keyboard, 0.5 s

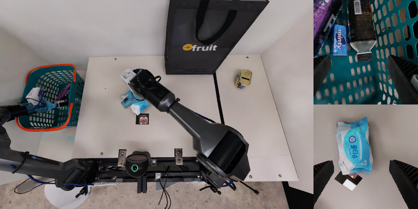R -85 548 211, -19 96 21, 76 1 64, 93. L -554 704 231, 38 80 46, 92 -37 -11, 92. Camera 812, 0 95 30, 100 0 0

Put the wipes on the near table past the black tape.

R> a11 f14 q1 l1 L> a1
